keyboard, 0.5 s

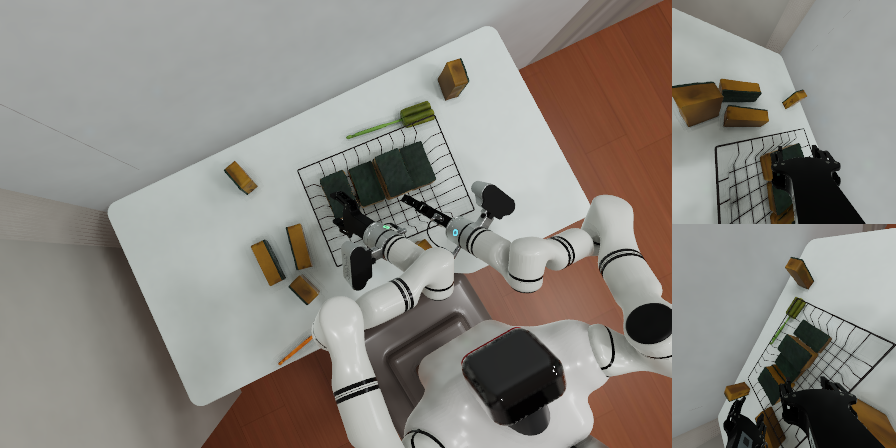R 182 1068 131, -45 79 42, 72 60 -35, 61. L 1 1068 123, -55 71 45, -8 -58 81, 61. Camera 1225, 0 100 8, 100 0 0

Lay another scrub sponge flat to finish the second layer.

R> d6 r2 s24 k4 q13 l14 L> a70 f2 w16 k9 e15 j9
